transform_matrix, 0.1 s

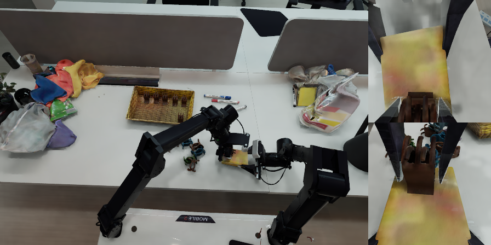R 286 -181 51, 15 93 -34, 99 -17 -3, 60. L 291 -137 82, -18 -47 -87, -96 27 5, 25. Camera -113 45 896, 56 2 -83, 5 -100 1
right matrix: 0.084 0.985 0.148 0.286 0.331 -0.168 0.929 -0.181 0.940 -0.029 -0.340 0.051; gripper: 0.060
left matrix: -0.207 -0.962 -0.176 0.291 -0.842 0.267 -0.469 -0.137 0.498 0.051 -0.866 0.082; gripper: 0.025

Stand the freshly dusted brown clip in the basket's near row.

right matrix: 0.081 0.985 0.150 0.286 0.323 -0.168 0.931 -0.181 0.943 -0.027 -0.332 0.052; gripper: 0.021
left matrix: -0.205 -0.963 -0.177 0.286 -0.841 0.266 -0.472 -0.145 0.501 0.052 -0.864 0.079; gripper: 0.018
